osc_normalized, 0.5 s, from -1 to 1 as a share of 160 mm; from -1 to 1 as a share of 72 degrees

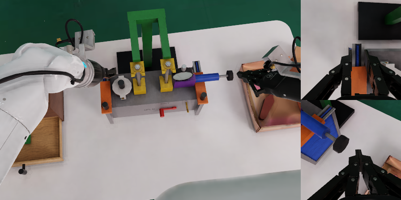R 600 -274 185, 54 47 -70, 65 -76 -1, 0. L 635 138 174, 38 -11 -92, 2 -99 13, 23. Camera 253 27 980, 34 -3 -94, -8 -100 0

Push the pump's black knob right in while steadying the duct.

[-0.024, 0.059, 0.014, -0.006, -0.001, -0.005, 1.00, -0.002, 0.005, -0.002, -0.007, -0.007, 0.007, 1.00]
